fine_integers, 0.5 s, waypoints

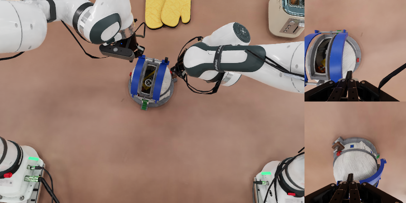R 374 -81 189, 10 49 -86, -98 22 1, 1. L 409 93 199, -4 -8 -100, 22 97 -9, 1. Camera -143 -27 1090, 38 3 -92, 6 -100 0
37431,-8108,18899,-16866,21047,4629,115,40896,9258,19853,-3506,-30897,1328,138

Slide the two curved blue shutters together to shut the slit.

38233,-6181,17972,-16889,21043,4501,148,41178,7766,18539,-3568,-30953,1295,121
